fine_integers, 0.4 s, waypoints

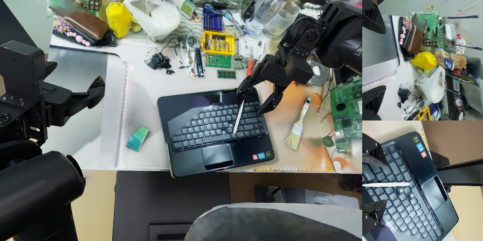R 340 -119 81, -53 18 -83, 33 94 -1, 61. L 373 341 178, 78 -21 -59, -25 -97 2, 92. Camera 141 212 707, 23 -19 -95, 1 -98 20
34009,-11936,8083,-4272,-25166,-1219,6088,37330,34148,17795,26729,-3246,13443,9240

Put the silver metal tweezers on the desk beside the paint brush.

33854,-11724,7626,-4259,-26719,-940,6020,37330,34148,17795,26729,-3246,13443,9240
